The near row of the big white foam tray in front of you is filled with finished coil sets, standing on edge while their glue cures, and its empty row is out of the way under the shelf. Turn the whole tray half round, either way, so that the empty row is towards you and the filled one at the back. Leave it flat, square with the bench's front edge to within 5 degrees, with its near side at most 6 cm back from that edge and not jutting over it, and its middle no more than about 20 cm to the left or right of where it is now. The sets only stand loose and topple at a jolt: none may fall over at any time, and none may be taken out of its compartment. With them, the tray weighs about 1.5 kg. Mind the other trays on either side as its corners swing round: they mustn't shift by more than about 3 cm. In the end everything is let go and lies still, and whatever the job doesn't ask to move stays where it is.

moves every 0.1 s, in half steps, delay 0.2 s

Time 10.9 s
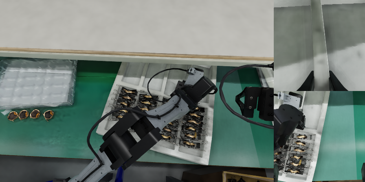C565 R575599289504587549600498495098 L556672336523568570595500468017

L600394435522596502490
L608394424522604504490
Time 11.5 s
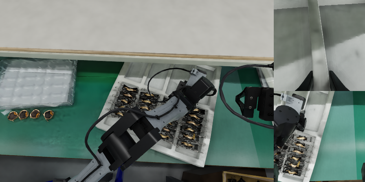C565 R575599289504587549600498495098 L559672334533567567589500455019

L605388392524616496490
L600388388526616496490
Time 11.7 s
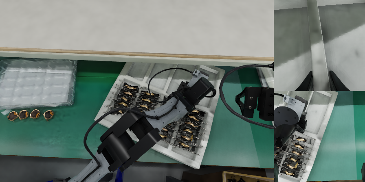C565 R575599289504587549600498495098 L561672332539567564585501447020

L594386385526616494490
L588386384525616492490
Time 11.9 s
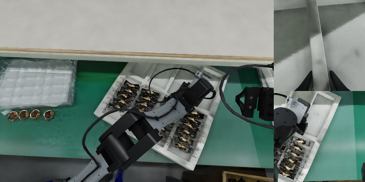C565 R575599289504587549600498495098 L563672330544567560579502439020

L582384382525614488490
L575384379525614486490
